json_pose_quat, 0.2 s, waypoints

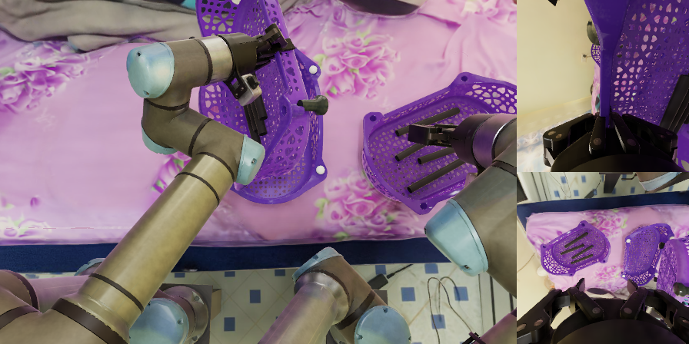R 369 -294 430, 45 1 -89, 1 100 1, 88. L 554 -20 405, 51 -69 -51, -14 52 -84, 5. Camera 121 13 1039, 26 2 -96, 3 -100 -2
{"right": {"position": [0.369, -0.294, 0.430], "rotation": [0.233, 0.005, 0.973, 0.007], "gripper": 0.088}, "left": {"position": [0.554, -0.020, 0.405], "rotation": [0.197, -0.189, 0.849, -0.452], "gripper": 0.005}}

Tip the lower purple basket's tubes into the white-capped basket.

{"left": {"position": [0.549, -0.078, 0.409], "rotation": [0.185, -0.167, 0.835, -0.490], "gripper": 0.001}}
